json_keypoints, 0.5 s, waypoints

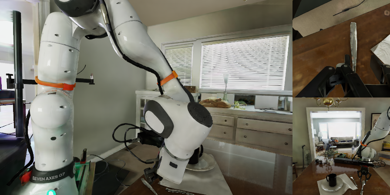R 341 -59 66, -12 56 -82, 97 24 2, 41. Camera 173 -535 410, 26 96 -8, 97 -26 2
{"arm": {"points": [355.6, -125.7, 164.4, 311.8, -66.3, 65.0, 370.5, -51.6, 66.4]}}

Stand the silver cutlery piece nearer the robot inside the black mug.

{"arm": {"points": [357.8, -132.6, 116.3, 312.1, -73.2, 17.9, 370.6, -59.0, 17.7]}}
